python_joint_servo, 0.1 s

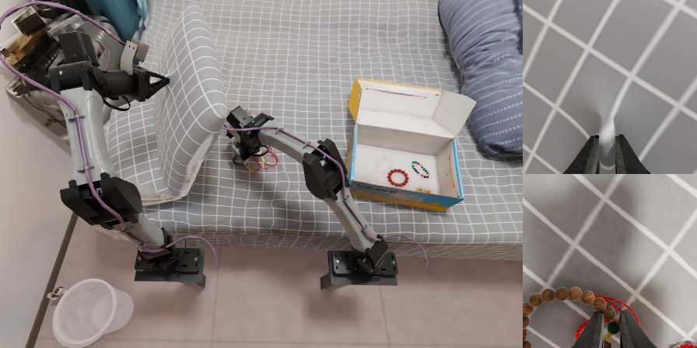R joints 46 143 124 -54 1 3, 389 83 43, 22 19 -96, 67 -74 1, 9. L joints 18 95 113 -70 56 29, 387 285 400, 58 -69 -44, -64 -72 27, 9. Camera -153 29 924, 46 -1 -89, 1 -100 2
right.servo_j([0.799, 2.496, 2.170, -0.949, 0.025, 0.052])
right.gripper.move(0.009)
left.servo_j([0.306, 1.655, 1.965, -1.221, 0.978, 0.508])
left.gripper.move(0.009)

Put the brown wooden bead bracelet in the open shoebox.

right.servo_j([0.730, 2.264, 2.052, -0.985, -0.018, -0.058])
right.gripper.move(0.004)
left.gripper.move(0.000)
